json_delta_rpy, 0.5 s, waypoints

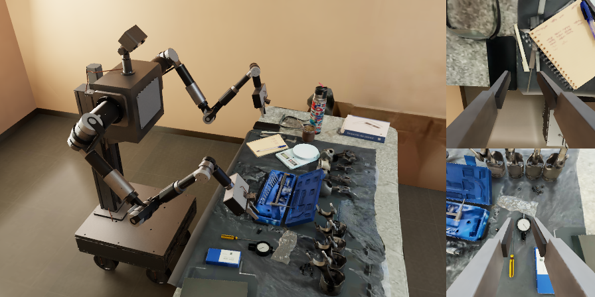R 767 -373 195, 62 9 -78, 14 -99 -1, 22. L 607 538 125, 25 0 -97, 0 -100 0, 35. Base. Head 0 43. Camera 986 -1526 1304, -24 79 -56, 96 29 0

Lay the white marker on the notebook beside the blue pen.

{"right": {"position": {"x": 0.0, "y": -0.1, "z": 0.0}, "rotation": {"roll": 0.0, "pitch": -0.1, "yaw": 0.0}}, "left": {"position": {"x": 0.1, "y": 0.0, "z": 0.0}, "rotation": {"roll": 0.0, "pitch": 0.1, "yaw": 0.0}, "grip": 0.41}, "base": {"forward": 24.7, "left": -0.7, "turn_left": 0.2}, "head": {"pan": 0.0, "tilt": -0.1}}
